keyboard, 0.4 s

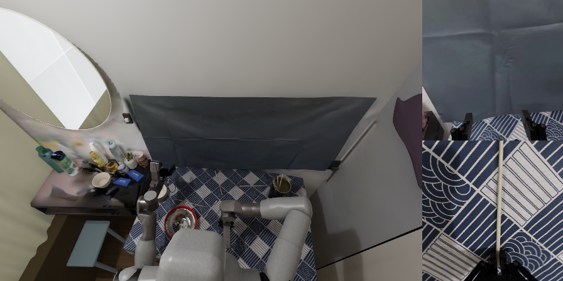R 48 1175 356, -1 100 0, -100 -1 10, 4. L -288 940 639, 13 26 96, 99 1 -14, 70. Camera 1183, -2 75 66, 100 3 0

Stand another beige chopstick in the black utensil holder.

R> d11 r49 w5 i6 q3 j2 x4
